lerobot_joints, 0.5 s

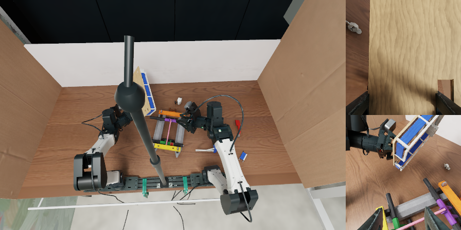R joints 7 55 59 -39 -50 -19, 241 -94 325, 44 82 -37, 84 -52 -15, 40. L joints 2 77 35 18 38 -46, 374 160 189, 74 -59 -33, -8 -55 83, 58. Camera -149 -35 1010, 51 -3 -86, -5 -100 0
{"right_j1.pos": 6.7, "right_j2.pos": 54.6, "right_j3.pos": 58.6, "right_j4.pos": -39.0, "right_j5.pos": -50.0, "right_j6.pos": -19.1, "right_grip.pos": 42, "left_j1.pos": 2.3, "left_j2.pos": 77.3, "left_j3.pos": 35.3, "left_j4.pos": 17.6, "left_j5.pos": 38.4, "left_j6.pos": -45.9, "left_grip.pos": 61}

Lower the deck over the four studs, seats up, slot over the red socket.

{"right_j1.pos": 0.2, "right_j2.pos": 55.1, "right_j3.pos": 57.8, "right_j4.pos": -38.7, "right_j5.pos": -68.7, "right_j6.pos": -31.1, "right_grip.pos": 42, "left_j1.pos": -7.1, "left_j2.pos": 70.7, "left_j3.pos": 27.9, "left_j4.pos": 30.6, "left_j5.pos": 42.3, "left_j6.pos": -63.6, "left_grip.pos": 17}
